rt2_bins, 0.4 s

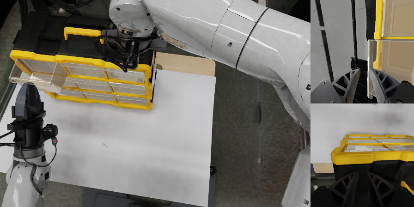R 470 82 326, 17 15 -97, -6 99 14, 14. L 339 343 290, 82 3 57, 57 2 -82, 27. Camera 125 -34 844, 37 6 -93, 17 -99 0

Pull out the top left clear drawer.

0 128 128 128 128 128 128 208 111 127 128 128 128 128 165
